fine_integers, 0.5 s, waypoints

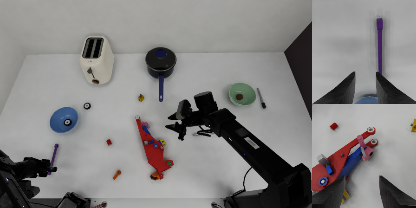R 312 -49 113, 10 80 -59, 93 -29 -24, 42. L 154 439 78, 28 -5 -96, 11 99 -2, 22. Camera 56 -1 805, 44 1 -90, 0 -100 -1
31162,-4934,11285,-19429,-12554,-7554,4165,15385,43887,7779,1547,28507,-513,2186

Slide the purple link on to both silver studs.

31134,-4951,11267,-19439,-12548,-7533,4238,14854,45473,4869,125,28693,-146,2316
